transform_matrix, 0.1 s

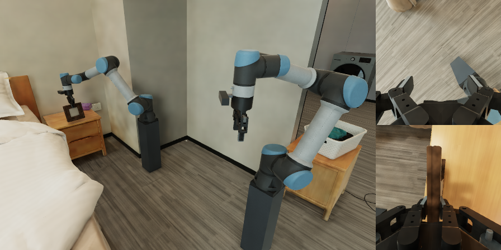R 465 -1149 631, 0 9 -100, 8 -99 -9, 17. L 335 595 955, 0 -1 -100, -68 -73 1, 85. Camera 977 1015 1338, -61 -67 -42, -74 67 0
right matrix: 0.997 0.078 -0.004 0.465 0.078 -0.993 0.093 -1.149 0.003 -0.093 -0.996 0.631; gripper: 0.017
left matrix: 0.729 -0.685 -0.003 0.335 -0.685 -0.729 -0.006 0.595 0.002 0.007 -1.000 0.955; gripper: 0.085

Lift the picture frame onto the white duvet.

right matrix: 0.942 0.336 0.014 0.514 0.336 -0.941 -0.049 -1.043 -0.003 0.051 -0.999 0.700; gripper: 0.000
